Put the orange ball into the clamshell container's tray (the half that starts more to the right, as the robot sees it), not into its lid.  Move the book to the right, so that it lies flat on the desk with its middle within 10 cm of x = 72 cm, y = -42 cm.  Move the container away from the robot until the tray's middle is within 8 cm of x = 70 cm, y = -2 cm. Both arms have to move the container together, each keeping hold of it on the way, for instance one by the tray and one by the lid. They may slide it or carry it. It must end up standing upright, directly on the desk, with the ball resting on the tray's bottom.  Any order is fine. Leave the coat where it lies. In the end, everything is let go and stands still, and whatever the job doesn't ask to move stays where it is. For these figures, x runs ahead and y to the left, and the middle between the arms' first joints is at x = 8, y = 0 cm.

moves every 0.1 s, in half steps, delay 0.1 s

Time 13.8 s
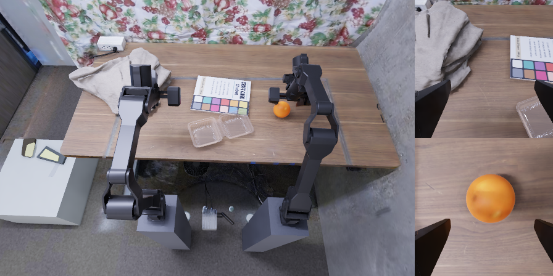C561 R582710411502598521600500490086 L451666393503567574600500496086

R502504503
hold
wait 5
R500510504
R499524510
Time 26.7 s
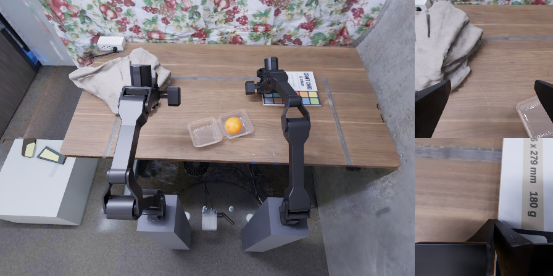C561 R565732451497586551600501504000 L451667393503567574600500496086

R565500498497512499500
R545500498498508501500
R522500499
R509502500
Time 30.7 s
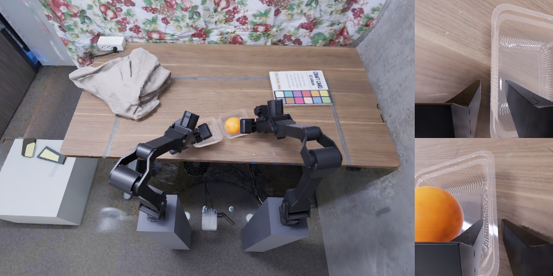C561 R542728397457574552590536525018 L481729379516587548590468529025

R502500499500500500496 L500498500502500499492
R499500498499500498495 L500500500500500500492
L500500500500500500495
L500502500500500500495
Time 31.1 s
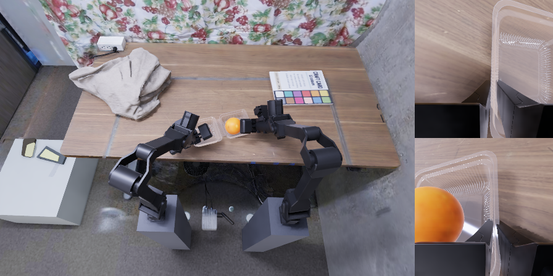C561 R542728396457574551590535525000 L481729378516586548590467528003

hold
hold
hold
L500500500500500500505
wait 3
R498496508 L499496507
R496490518 L497492515
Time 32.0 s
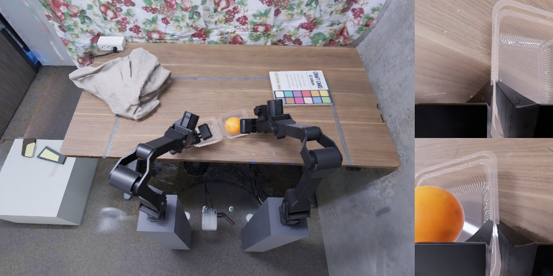C561 R542728397457574551590535525000 L481729379516586548590467528001

R495486537 L495486537
R494486551 L493488552
R491490574 L489490575
R488492589 L487494587
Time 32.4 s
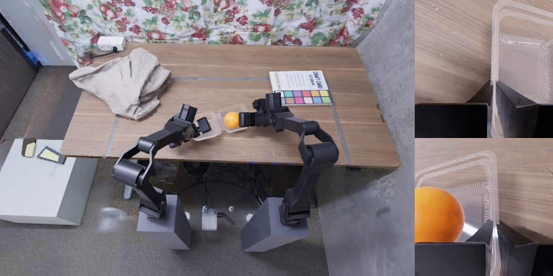C561 R541726403457574551590535525000 L480727385516586548590467528001

R487494599 L485492600
R487494604 L485496605
R486494606 L486496606
R485496605 L488496605
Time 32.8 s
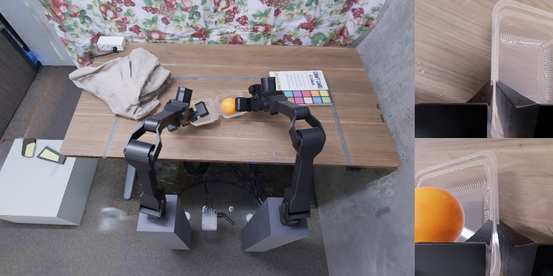C561 R539725422457575551590535525000 L478727404517586547590467528001

R486496602 L486496602
R488498596 L488496596
R489502579 L489500579
R492504564501502502500 L492504564
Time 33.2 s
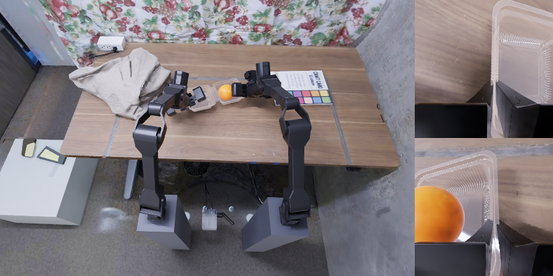C561 R536726444457575551590535524000 L475727426517587547590467528001

R496506541 L496508541
R497508527 L497504527
R500504512 L499502510
R497500504
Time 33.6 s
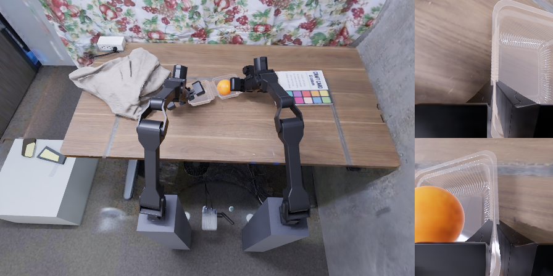C561 R535728452457575551590536524000 L473729434517587547590467528001

hold
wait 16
R501498502502500499525 L500502500500500500530
R500498500500500500525 L501500502500502500530
R500500500500500500518 L498502501498500501520
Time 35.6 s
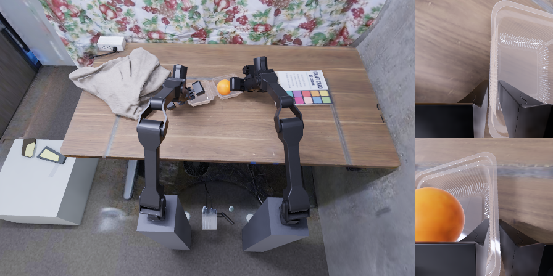C561 R535727452457574551590536524017 L473729434517587547590467528021

R500502500
R506488490 L498482492
R512466484 L495462487
R521440460 L492436465
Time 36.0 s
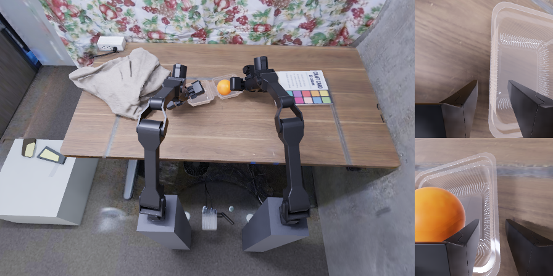C561 R535726451457574551590536524026 L473727433517587547590467529031

R525420442 L488418445
R524422429 L489420431
R521428426 L487428427
R513452442 L491452443
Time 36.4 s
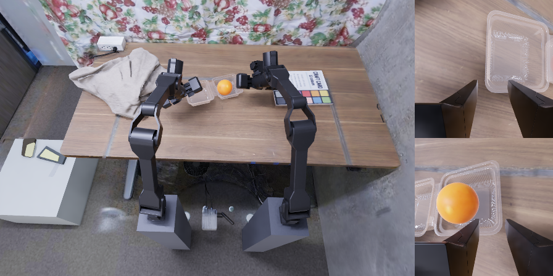C561 R540710441457574552590536523026 L471711423516587547590467529031

R508466461 L494468460
R504486482 L499488482
R502498495 L499498494
hold
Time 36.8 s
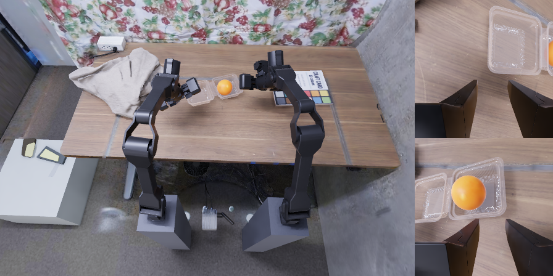C561 R542704434457574552590536524026 L470705416516587547590467529031

hold
hold
hold
hold
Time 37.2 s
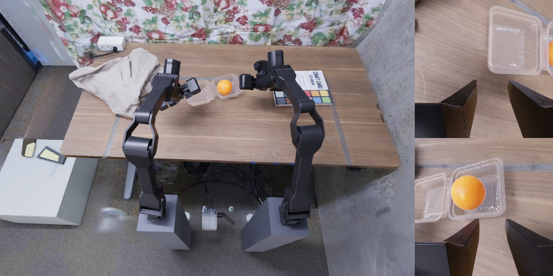C561 R542704434457574552590536523026 L470705416516587547590467529031

hold
hold
hold
hold
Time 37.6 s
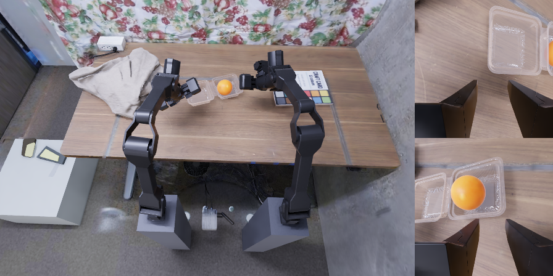C561 R542704434457574552590536523026 L470705416516587547590467529031

hold
hold
hold
hold
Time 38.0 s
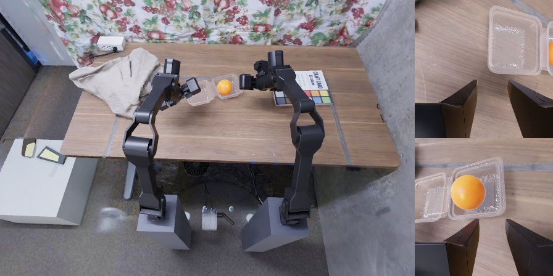C561 R542704434457574552590536524026 L470705416516587547590468529031

done
